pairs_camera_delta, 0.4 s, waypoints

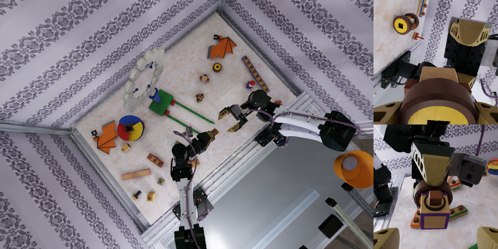R 173 1 757, -81 58 1, -56 -79 25, 60. L 110 58 764, 80 -54 25, -2 -44 -90, 51. Camera 950, -1 -11 -99

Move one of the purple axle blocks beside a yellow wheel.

R: position x=+1 y=+8 z=+7 rotation rx=-1.7 ry=+1.8 rz=-2.0 grip=-1 | L: position x=-1 y=-1 z=-5 rotation rx=+1.2 ry=-0.5 rz=-0.1 grip=-40
